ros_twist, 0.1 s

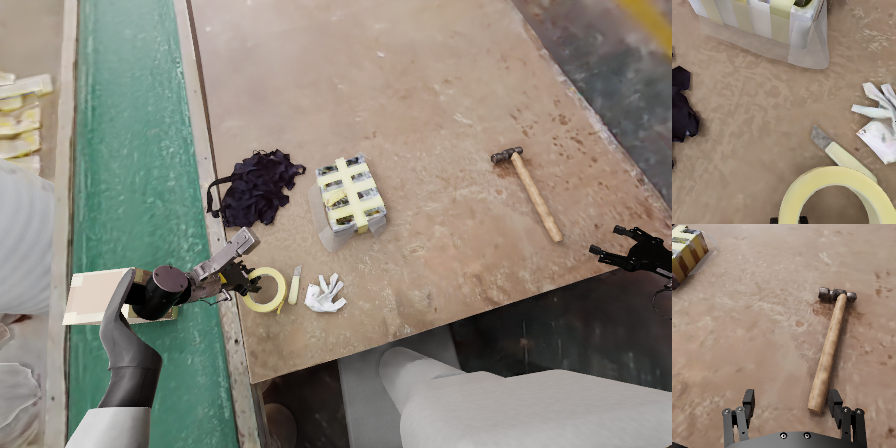R 259 -416 178, 75 34 -57, 41 -91 -1, 71. L 346 388 67, 21 -37 -91, -87 -49 0, 20. Camera 186 164 778, 34 -1 -94, -17 -98 -5

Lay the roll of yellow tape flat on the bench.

right_twist: {linear: {x: 0.000, y: 0.000, z: 0.000}, angular: {x: 0.00, y: 0.00, z: 0.00}}
right_gripper: {position: 0.071}
left_twist: {linear: {x: 0.019, y: -0.147, z: 0.123}, angular: {x: 0.00, y: 0.00, z: 0.00}}
left_gripper: {position: 0.000}
